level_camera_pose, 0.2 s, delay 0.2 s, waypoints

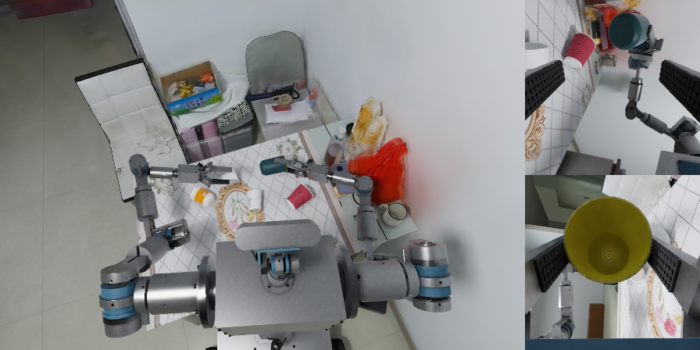R 47 1129 700, -91 18 36, 23 97 9, 68. L -147 1135 647, 98 21 5, 21 -98 1, 92. Camera 1357, -1 87 50, 100 2 0
R512782425409518536523597509068 L463784412598521505521402501092

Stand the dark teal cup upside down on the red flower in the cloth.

R507782420408505539507600503027 L472783415600506505506400500092
